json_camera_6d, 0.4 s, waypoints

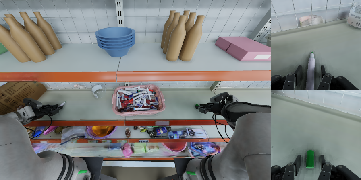R 482 124 727, -31 4 95, 90 -31 31, 45. L -582 129 732, 32 -15 94, 92 27 -27, 45. Camera 622, -1 -70 -71
{"right": {"position": [0.482, 0.124, 0.727], "rotation": [-0.302, -0.951, -0.062, 0.901, -0.307, 0.306], "gripper": 0.045}, "left": {"position": [-0.582, 0.129, 0.732], "rotation": [0.210, -0.952, -0.221, 0.925, 0.267, -0.271], "gripper": 0.045}}

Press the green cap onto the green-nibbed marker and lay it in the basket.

{"right": {"position": [0.481, 0.124, 0.726], "rotation": [-0.303, -0.951, -0.062, 0.904, -0.308, 0.298], "gripper": 0.045}, "left": {"position": [-0.582, 0.128, 0.732], "rotation": [0.203, -0.955, -0.217, 0.924, 0.260, -0.281], "gripper": 0.045}}
